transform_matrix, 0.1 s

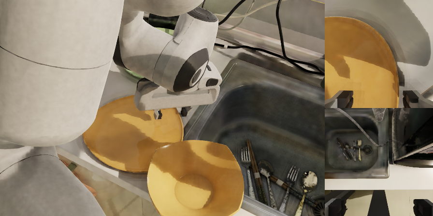R 330 -260 354, 5 1 -100, -2 -100 -1, 78. L 441 285 31, -13 13 -98, 72 -67 -18, 57. Camera -117 7 733, 59 32 -74, 49 -87 1
right matrix: 0.998 -0.022 0.054 0.330 -0.023 -1.000 0.014 -0.260 0.053 -0.015 -0.998 0.354; gripper: 0.078
left matrix: 0.687 0.715 -0.131 0.441 0.727 -0.674 0.130 0.285 0.005 -0.185 -0.983 0.031; gripper: 0.057

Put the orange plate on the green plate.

left matrix: 0.686 0.718 -0.119 0.444 0.728 -0.675 0.119 0.287 0.005 -0.168 -0.986 0.024; gripper: 0.059
